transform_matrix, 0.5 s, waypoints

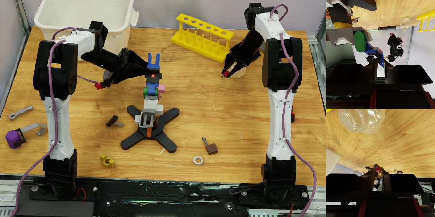R 420 -193 106, 5 31 -95, -69 -68 -26, 14. L 347 83 183, -5 -86 -50, 100 -8 4, 16. Camera -668 0 1199, 64 2 -77, 3 -100 0
right matrix: 0.725 -0.687 0.050 0.420 -0.666 -0.679 0.309 -0.193 -0.178 -0.257 -0.950 0.106; gripper: 0.014
left matrix: 0.072 0.996 -0.047 0.347 0.497 -0.076 -0.865 0.083 -0.865 0.039 -0.500 0.183; gripper: 0.016

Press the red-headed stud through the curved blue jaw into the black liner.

right matrix: 0.835 -0.535 0.129 0.415 -0.501 -0.641 0.582 -0.122 -0.229 -0.550 -0.803 0.143; gripper: 0.000
left matrix: 0.331 0.937 0.108 0.336 0.486 -0.071 -0.871 0.083 -0.809 0.341 -0.480 0.197; gripper: 0.000
